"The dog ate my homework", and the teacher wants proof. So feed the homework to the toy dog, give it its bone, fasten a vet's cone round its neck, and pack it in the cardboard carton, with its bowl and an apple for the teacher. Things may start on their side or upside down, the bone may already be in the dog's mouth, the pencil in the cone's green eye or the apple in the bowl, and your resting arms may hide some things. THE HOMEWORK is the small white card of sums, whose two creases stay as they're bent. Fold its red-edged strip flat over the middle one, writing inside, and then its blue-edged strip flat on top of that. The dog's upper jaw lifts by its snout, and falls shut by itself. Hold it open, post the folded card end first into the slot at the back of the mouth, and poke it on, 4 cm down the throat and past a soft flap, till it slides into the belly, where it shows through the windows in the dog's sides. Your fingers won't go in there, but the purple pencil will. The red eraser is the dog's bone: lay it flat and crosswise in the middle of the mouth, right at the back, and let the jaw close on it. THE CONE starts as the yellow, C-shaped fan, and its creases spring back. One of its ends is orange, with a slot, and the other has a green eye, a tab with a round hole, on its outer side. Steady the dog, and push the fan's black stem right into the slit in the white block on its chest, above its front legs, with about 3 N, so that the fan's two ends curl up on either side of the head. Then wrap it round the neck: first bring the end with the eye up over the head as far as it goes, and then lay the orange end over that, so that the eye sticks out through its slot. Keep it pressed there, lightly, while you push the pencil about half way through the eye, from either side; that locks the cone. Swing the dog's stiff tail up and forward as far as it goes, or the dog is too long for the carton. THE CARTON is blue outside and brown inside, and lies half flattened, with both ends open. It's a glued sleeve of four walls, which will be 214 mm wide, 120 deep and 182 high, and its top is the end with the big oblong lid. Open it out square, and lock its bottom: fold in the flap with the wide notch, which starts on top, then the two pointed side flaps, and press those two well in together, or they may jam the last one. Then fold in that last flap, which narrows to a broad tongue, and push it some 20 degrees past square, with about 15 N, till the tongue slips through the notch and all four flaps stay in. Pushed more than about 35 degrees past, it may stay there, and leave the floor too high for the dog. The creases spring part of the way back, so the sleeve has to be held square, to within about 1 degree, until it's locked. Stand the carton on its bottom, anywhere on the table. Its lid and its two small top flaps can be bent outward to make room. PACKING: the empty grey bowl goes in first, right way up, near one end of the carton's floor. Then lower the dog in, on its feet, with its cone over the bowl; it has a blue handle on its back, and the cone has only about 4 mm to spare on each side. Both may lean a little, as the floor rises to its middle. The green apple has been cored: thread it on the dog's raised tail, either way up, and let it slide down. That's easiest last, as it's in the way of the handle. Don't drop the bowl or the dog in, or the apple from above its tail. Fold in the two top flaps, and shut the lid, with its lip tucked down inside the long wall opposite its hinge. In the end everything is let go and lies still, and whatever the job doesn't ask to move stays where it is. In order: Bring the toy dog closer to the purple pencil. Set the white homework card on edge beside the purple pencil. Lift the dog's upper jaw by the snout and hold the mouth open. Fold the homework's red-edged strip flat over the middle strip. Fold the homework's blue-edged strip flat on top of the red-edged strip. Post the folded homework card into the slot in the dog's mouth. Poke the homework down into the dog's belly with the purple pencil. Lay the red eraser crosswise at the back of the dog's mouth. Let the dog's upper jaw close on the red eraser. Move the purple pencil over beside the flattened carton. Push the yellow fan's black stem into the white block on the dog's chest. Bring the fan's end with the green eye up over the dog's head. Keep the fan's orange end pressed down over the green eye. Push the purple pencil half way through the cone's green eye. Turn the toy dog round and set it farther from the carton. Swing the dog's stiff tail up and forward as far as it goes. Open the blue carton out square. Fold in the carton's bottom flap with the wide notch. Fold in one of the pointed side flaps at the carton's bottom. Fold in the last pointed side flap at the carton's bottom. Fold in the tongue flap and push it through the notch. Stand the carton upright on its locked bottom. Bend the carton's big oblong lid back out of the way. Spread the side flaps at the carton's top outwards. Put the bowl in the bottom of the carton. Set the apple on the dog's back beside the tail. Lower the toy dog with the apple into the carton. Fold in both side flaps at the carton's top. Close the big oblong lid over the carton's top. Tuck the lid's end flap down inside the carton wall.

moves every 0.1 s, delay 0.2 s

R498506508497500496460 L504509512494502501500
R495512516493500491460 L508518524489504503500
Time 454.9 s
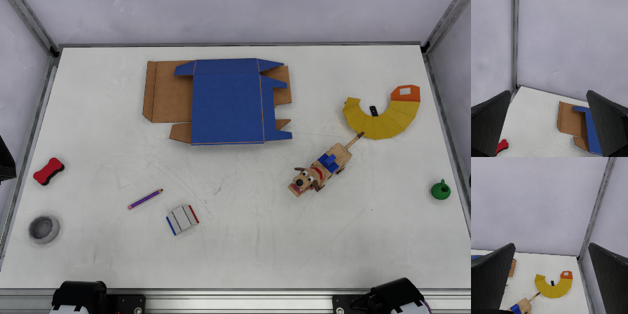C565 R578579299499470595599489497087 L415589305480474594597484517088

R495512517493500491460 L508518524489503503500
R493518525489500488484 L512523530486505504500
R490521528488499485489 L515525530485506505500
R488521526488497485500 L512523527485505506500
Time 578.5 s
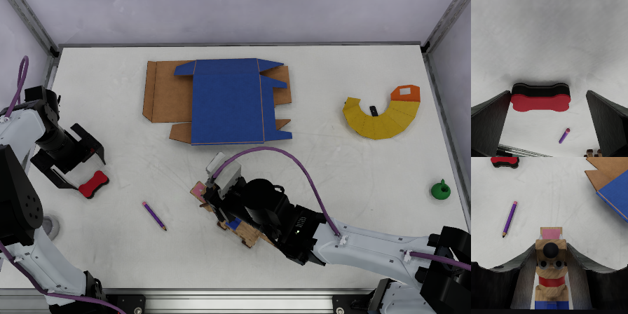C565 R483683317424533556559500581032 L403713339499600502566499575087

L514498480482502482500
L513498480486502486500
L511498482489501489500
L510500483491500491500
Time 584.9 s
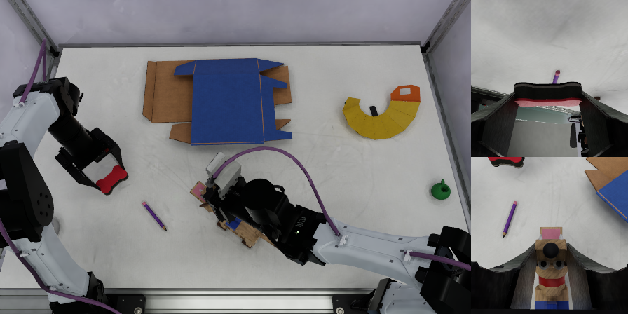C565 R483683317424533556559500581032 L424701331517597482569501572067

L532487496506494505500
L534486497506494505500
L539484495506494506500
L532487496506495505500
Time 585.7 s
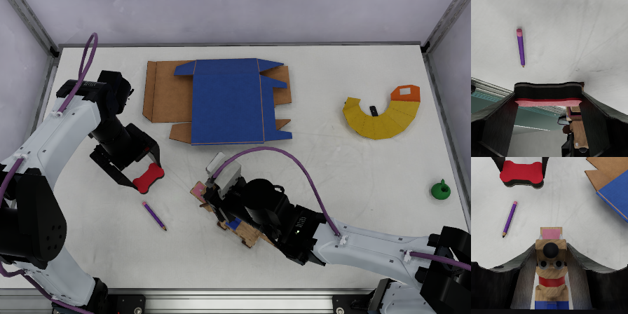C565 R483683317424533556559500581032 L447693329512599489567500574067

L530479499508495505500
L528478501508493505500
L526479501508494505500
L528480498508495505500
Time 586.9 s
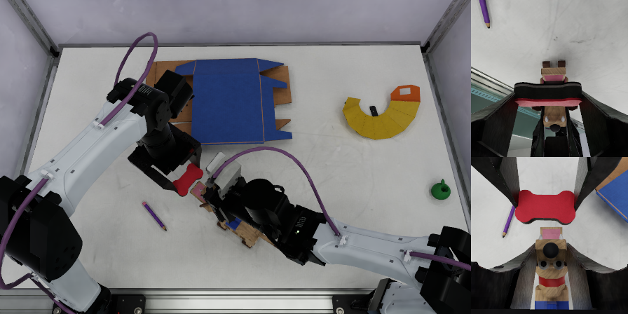C565 R483683317424533556559500581032 L470685324504600496564501577067

L506504500504498502500
L506506499504498502500
L505506499504498501500
L503506500504498502500
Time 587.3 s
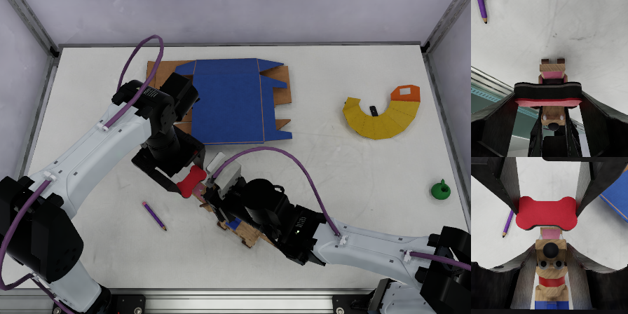C565 R483683317424533556559500581032 L472685324503600496563501577067

L501505502504498501500
L501503503504498501500
L501503502504499501500
L501503502504499501500
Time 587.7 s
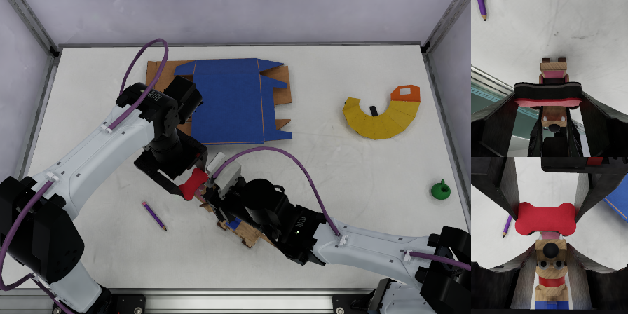C565 R483683317424533556559500581032 L473685323503600496563502578067

L501503502504499501500
L501503502504499501500
L501503502504499501500
L501503502504499501500
L500502502504499501500
L500499503504499500500
L500497503503499500500
L500495502
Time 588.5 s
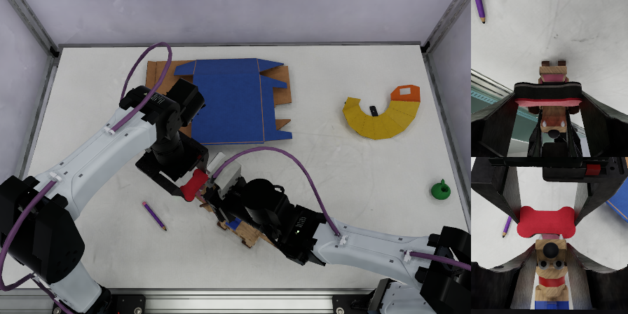C565 R483683317424533556559500581032 L473687323501600497563502578067

L499495501
L500495501
L500495501
L500495500
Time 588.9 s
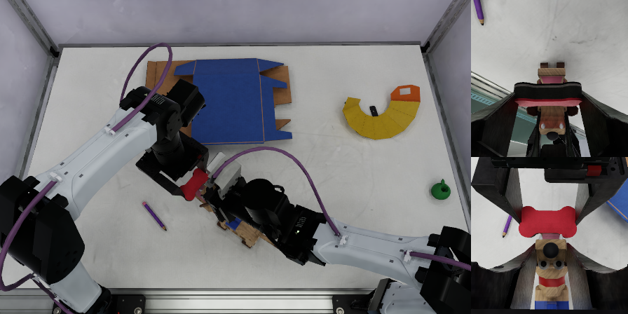C565 R483683317424533556559500581032 L473687323501600498562501578067

L500495500
L500495501
L500495501
L500495501
L500495501
L500495500
L500495501
L500496500
L500497500
L500497500
L500498500
L503502499502499502500
L507507497504499504500
L510511496505498506500
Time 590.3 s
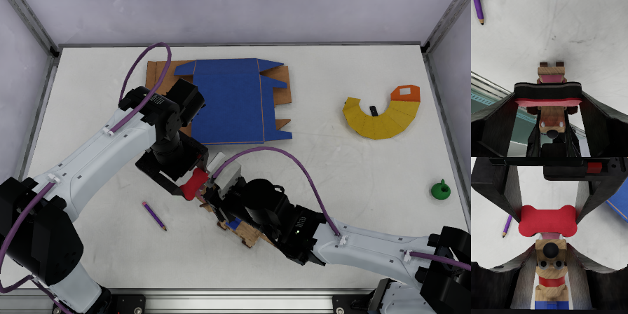C565 R483683317424533556559500581032 L473687323501600498562501578067

L511514495505498507500
L508512498505497505500
L506511499504497504500
L504511499502497503500
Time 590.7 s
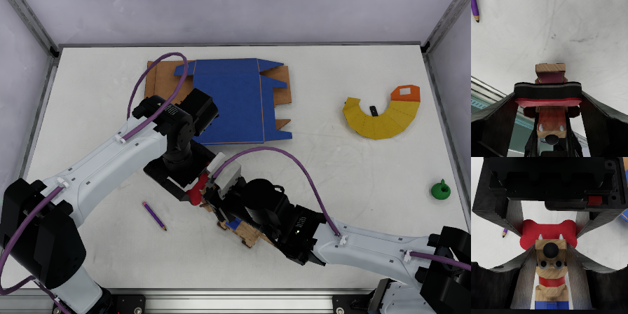C565 R483683317424533556559500581032 L476689321496600502563501578067

L505510498501498502500
L504508499
L504510497
L505510496
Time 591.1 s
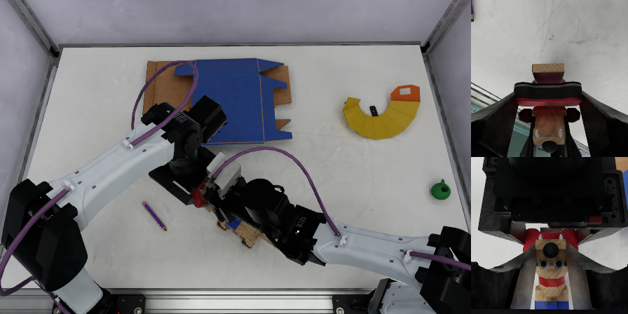C565 R483683317424533556559500581032 L478691320494600505561500579067

L505510496
L504511497
L503512497
L502512497
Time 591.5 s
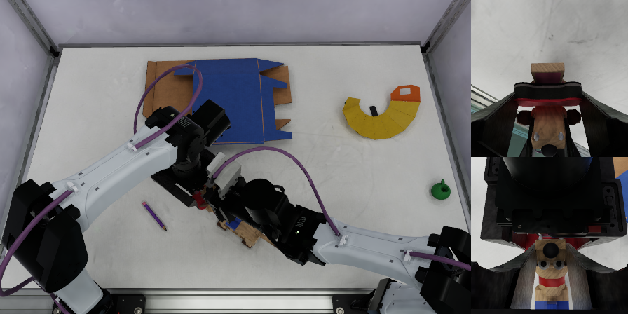C565 R483683317424533556559500581032 L479692320493600506561499579067

L502510497
L503508497
L503507497
L503507497
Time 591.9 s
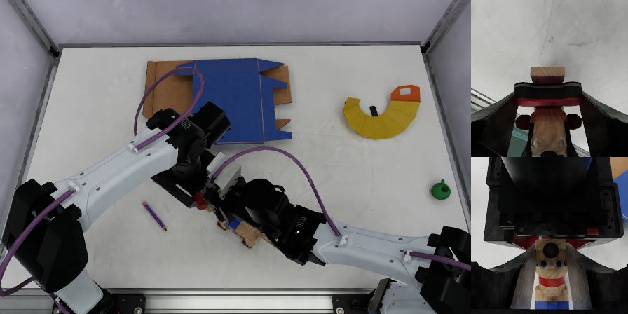C565 R483683317424533556559500581032 L479693320492599507561499580067

L503507497
L503507497
L503507497
L503507497
L503506497
L503506497
L503505497
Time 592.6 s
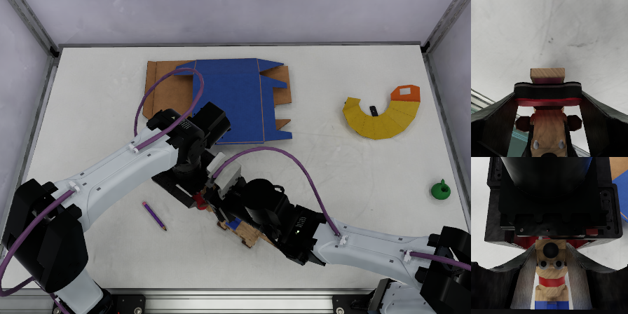C565 R483683317424533556559500581032 L479694320492599507561499580067

L503505497
L503505497
L503505497
L503505497
L503504497
L503504497
L503504497
L503503497498500499521
L503504497498500499521
L502503497498500499518
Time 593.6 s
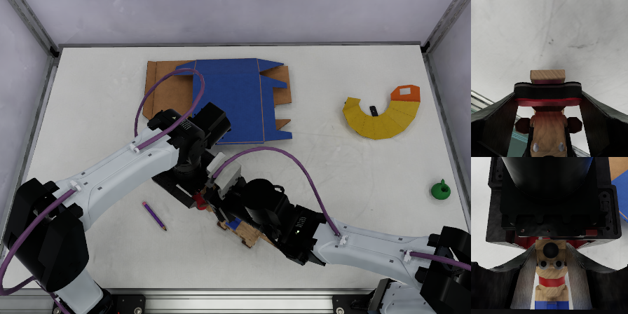C565 R483683317424533556559500581032 L479694320492599507561500580068

L498499501
L496498502
L496498502
L496498502
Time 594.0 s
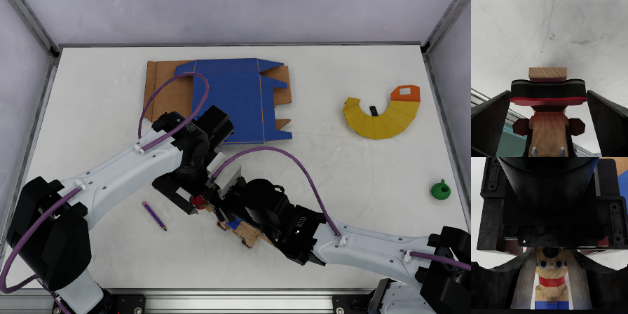C565 R483683317424533556559500581032 L480696319493600505561501579087

L491489505
L486480507
L479469511
L473458517
L476460516
L475462513
L473466509501503502500
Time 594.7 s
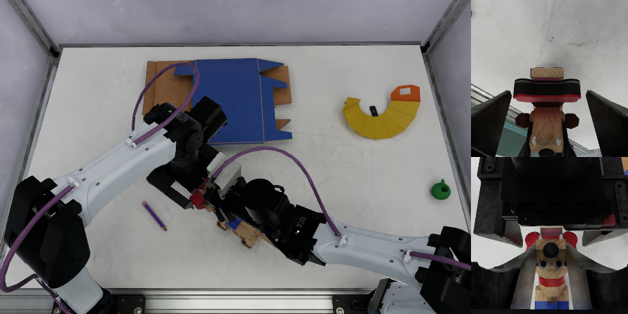C565 R483683317424533556559500581032 L477690323495600504559500581087

L467469510502503502500
L462474514503502502500
L454480514503502503500
L450482516504502503500
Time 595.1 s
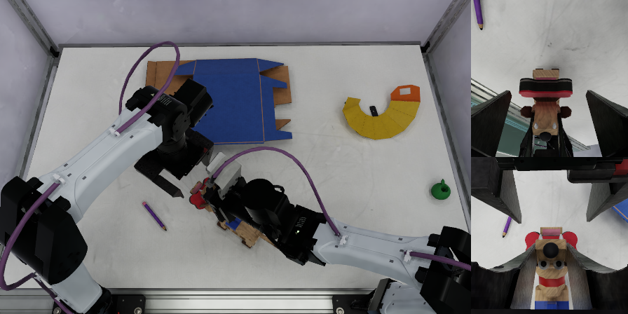C565 R483683317424533556559500581032 L472686325494600503559501581087

L448482516505503503500
R499500500498500497500 L446484515505503504500
R498501501496500495500 L446486515504504504500
R497501502494500492500 L445488515504504505500
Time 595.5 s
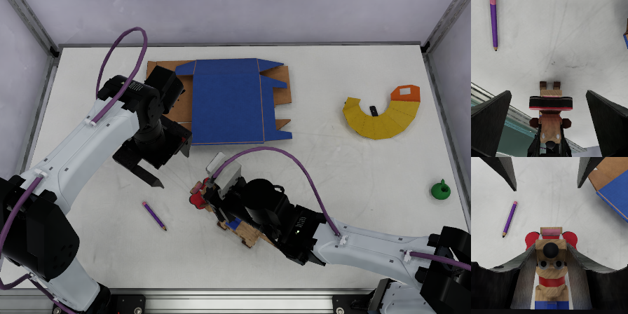C565 R483683317424533556559500581032 L460685331494600503557501582087

R498502502495500493500 L456489511504505505500
R497503502493500491500 L456489512505505505500
R497503503492500490500 L455489515505505505500
R497504504490500487500 L448489518506504505500
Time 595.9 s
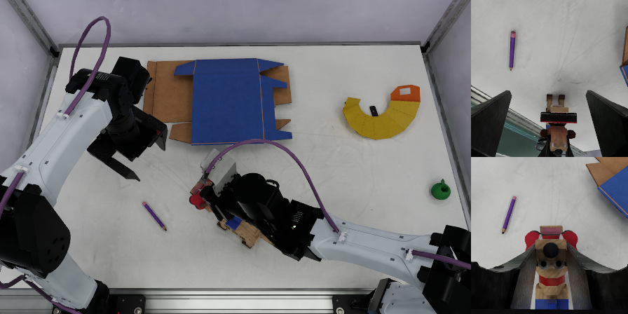C565 R482683317426540555559500580032 L447685334493600503557502582087

R498504503492500490500 L455489516505502505500
R498504503491500489500 L456490518506503505500
R498505503490500488500 L456490520505504505500
R497505504489500487500 L454490523506504505500
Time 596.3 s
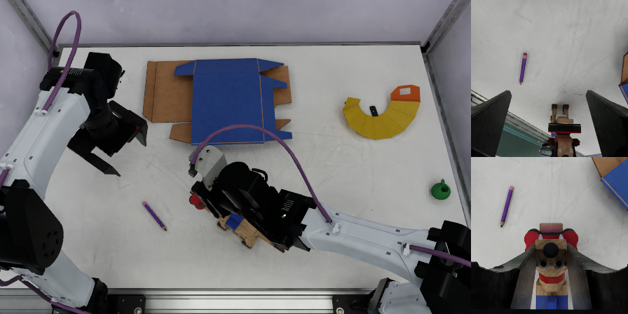C565 R481684318432552551560499580032 L436685337492600504557502582087

R498505504489500487500 L453490524506503505500
R498505503489500488500 L459490520505503506500
R498505503490500489500 L466488517505504506500
R499504502492500491500 L471488515505503505500
